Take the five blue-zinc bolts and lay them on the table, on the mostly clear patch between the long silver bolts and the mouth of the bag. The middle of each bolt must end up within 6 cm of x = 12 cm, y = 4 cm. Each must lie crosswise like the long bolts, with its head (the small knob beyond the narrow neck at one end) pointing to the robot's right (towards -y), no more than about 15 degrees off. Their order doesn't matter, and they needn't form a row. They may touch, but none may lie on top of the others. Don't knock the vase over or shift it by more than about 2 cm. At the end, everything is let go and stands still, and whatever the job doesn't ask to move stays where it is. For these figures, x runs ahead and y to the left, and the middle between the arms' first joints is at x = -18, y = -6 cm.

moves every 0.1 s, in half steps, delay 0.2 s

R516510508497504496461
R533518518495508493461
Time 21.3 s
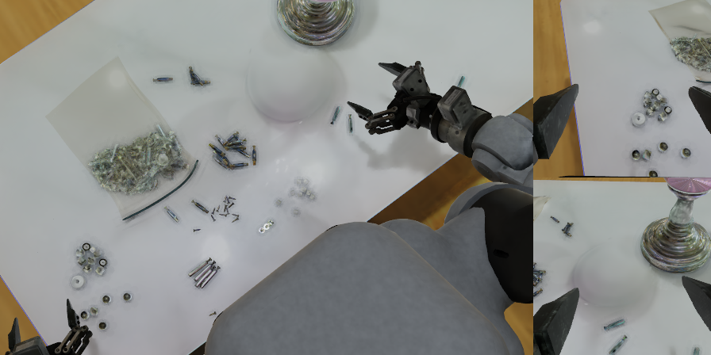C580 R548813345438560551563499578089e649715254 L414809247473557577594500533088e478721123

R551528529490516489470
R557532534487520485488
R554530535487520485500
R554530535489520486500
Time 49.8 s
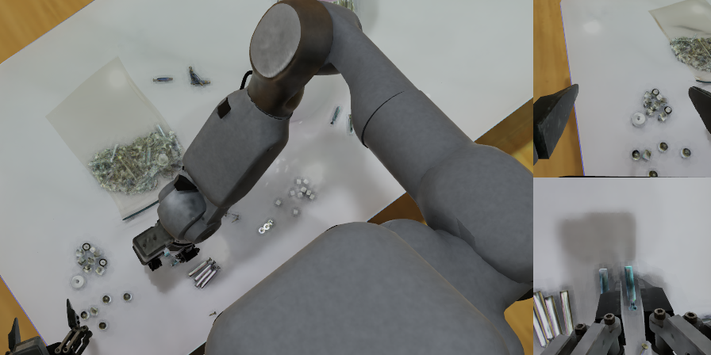C580 R460856272479597485441500581016e523719331 L414809247473557577594500533088e478721123

R504502497
R504502497
R504502497
R506482501
R510460503501502498500
R522452519500512500515
R534454532501520503515
R551468542502524501512
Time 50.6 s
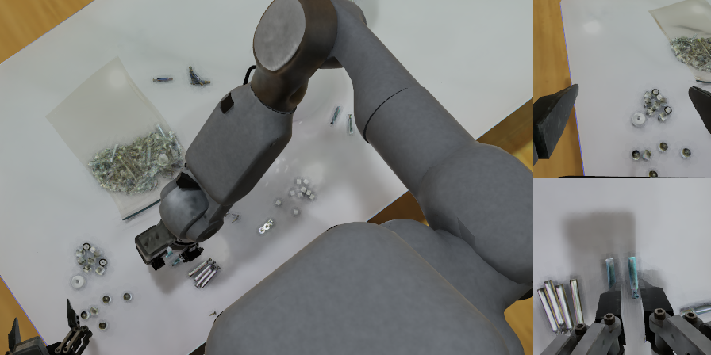C580 R463852273480597485443501582018e526717334 L414809247473557577594500533088e478721123

R553474539499524502500
R555482542499524502500e553476532
R557486543500524500500e547472527
R557490547503522499500
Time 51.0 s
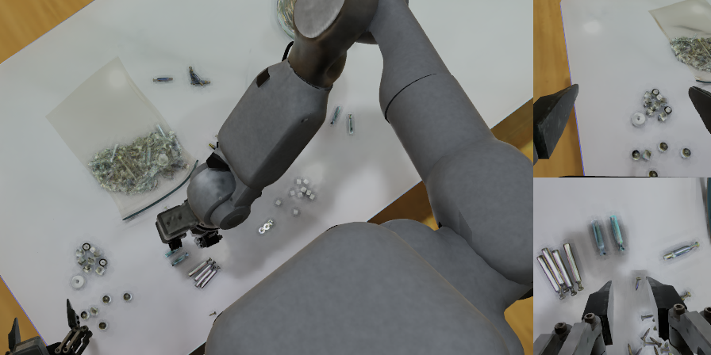C580 R473846281477597489457501590031e538714341 L414809247473557577594500533088e478721123

R555492547502524501500
R559494544500526500500
R562496541500526500500e557484516
R561498540500524500500e556484513
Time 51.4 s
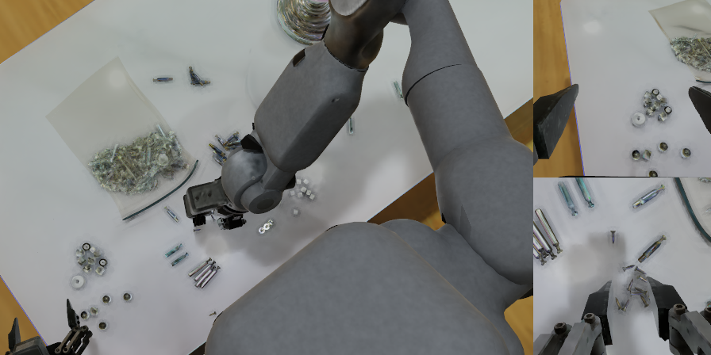C580 R484845290475597493474500596032e549711346 L414809247473557577594500533088e478721123

R561498545500524500500
R559496548502526501500
R561498545501526498500
R561498540500524500500
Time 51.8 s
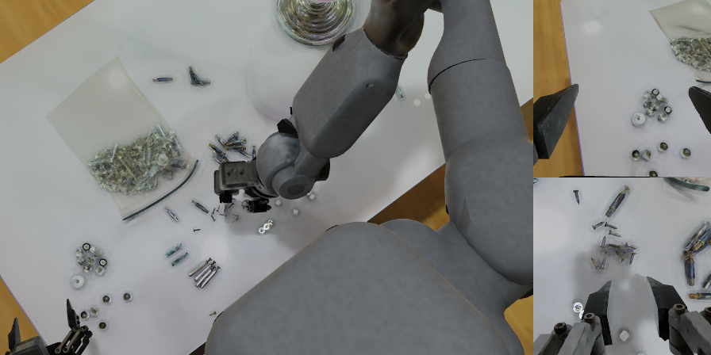C580 R496845299474597498491500600032e562708348 L414809247473557577594500533088e478721123

R559498544500524500500
R563500544501526498500
R561498545501526498500e583496489
R562498543500526500500e587496486
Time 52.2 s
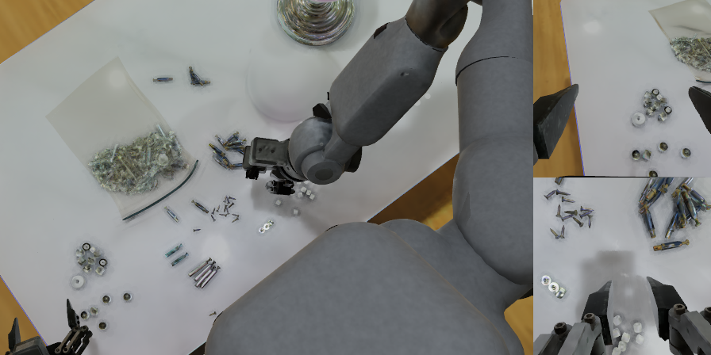C580 R508845308475597502509500600032e576706349 L414809247473557577594500533088e478721123

R559498544500526500500
R558498541500526500500
R558498541500526500500
R561500540500526500500
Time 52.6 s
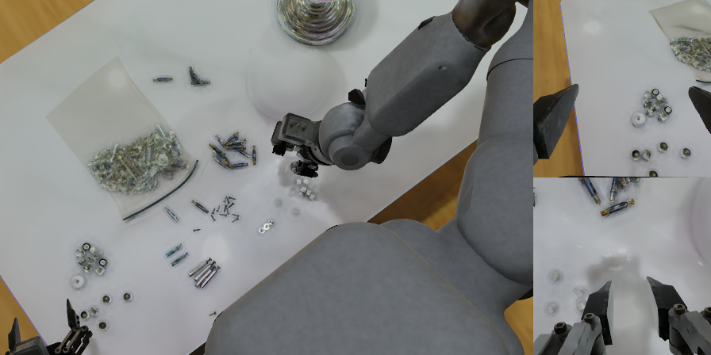C580 R520845317476597507527500596032e591704347 L414809247473557577594500533088e478721123

R559500539500524500500e568490475
R561500540500524500500e568490473
R561498545500526500500
R560498546500526500500
